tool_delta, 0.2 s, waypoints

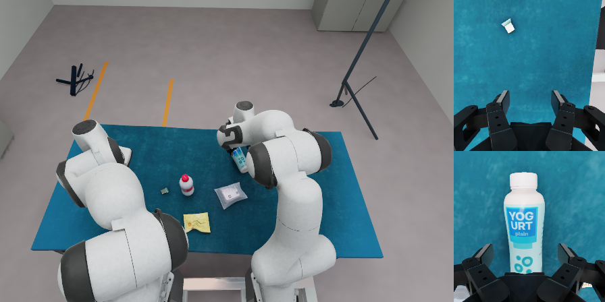R 93 1065 714, 1 100 -1, 91 0 41, 85. L -405 916 467, 0 100 -2, -2 -2 -100, 55. Camera 1154, 2 83 56, 100 -3 0

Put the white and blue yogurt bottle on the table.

R500500500500500500501 L500499497502499502499
